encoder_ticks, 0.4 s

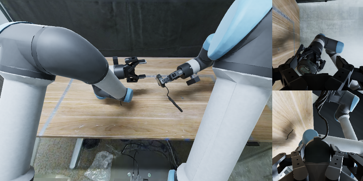R joints -200 -59 89 -50 -45 70, 509 -105 180, -38 89 -24, -59 -4 81, 55. L joints -197 -43 103 -241 -153 -90, 564 -16 219, 17 -99 1, 0 1 100, 85. Camera 29 22 621, 69 1 -72, 1 -100 -1
-222,1382,3061,1476,1540,2849,55,-198,1562,3222,-693,312,1021,85

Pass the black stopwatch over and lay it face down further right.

-191,1321,3128,1182,1355,2562,15,-198,1562,3222,-693,312,1021,85
